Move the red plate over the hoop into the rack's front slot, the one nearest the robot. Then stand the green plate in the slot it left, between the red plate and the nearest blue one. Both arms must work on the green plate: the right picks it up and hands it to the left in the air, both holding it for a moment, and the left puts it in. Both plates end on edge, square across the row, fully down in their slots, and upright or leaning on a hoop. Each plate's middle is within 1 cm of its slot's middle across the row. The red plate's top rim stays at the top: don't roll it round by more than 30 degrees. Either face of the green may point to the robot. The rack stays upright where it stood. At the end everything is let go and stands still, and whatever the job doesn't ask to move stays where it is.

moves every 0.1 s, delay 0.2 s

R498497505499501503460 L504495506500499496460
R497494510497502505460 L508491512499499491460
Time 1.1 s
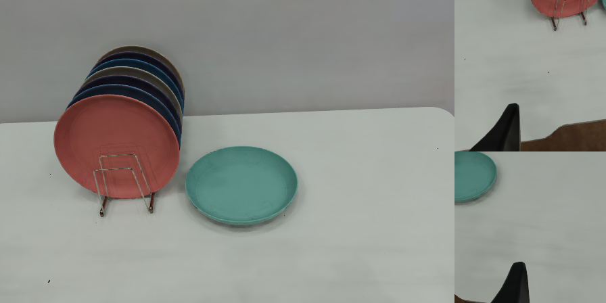C537 R573534273493562578599497512099 L430534271510563577599501486100

R494489520495505509460 L515484523499497484460
R491484527495506512460 L520476531499496479460
R493486522497505510470 L517478525501497483468
R490487526496506512487 L517478528501495482485
R488488532494507513500 L518479532499494479500
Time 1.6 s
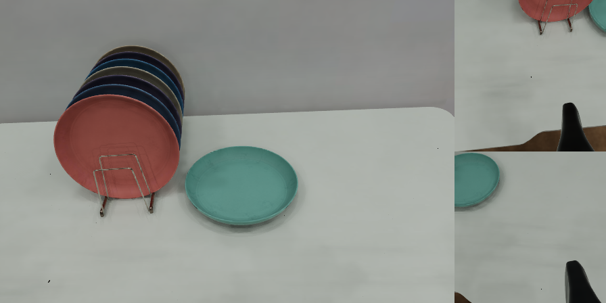C537 R572531279490566575600507507025 L435530278518565574598485489025

R490490527496506511500 L514482526500495483500
R488492530496506511500 L513482528500494482500
R485494534494507512500 L514482532498493481500
R487495529495506510500 L512485527499494484500
R485497531495508511500 L512485529499493484500
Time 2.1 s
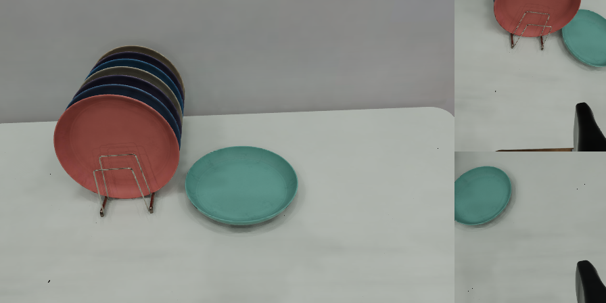C537 R567529289485571569598522498024 L440525287527563573593463497022

R485500535495509510500 L512486531498492483500
R487500532496508508500 L510487528498492485500
R485503533495507508500 L510488530498491484500
R483506535494508508500 L509490532498490484500
R483507532495507508500 L507492530498491486500
